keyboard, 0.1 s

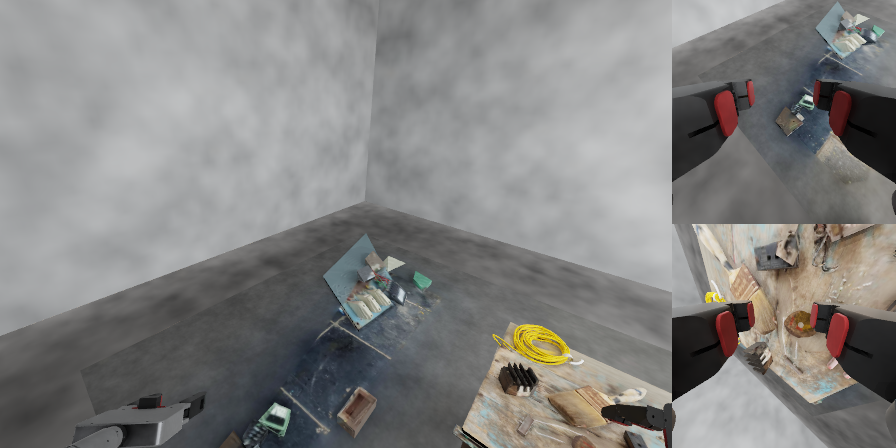R 718 767 447, 9 81 59, -35 57 -74, 106. L -439 832 579, -4 67 74, 100 3 3, 106. Base. Camera 824, 1 40 92, 100 -3 0

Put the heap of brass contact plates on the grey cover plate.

R> a1 s3 e1
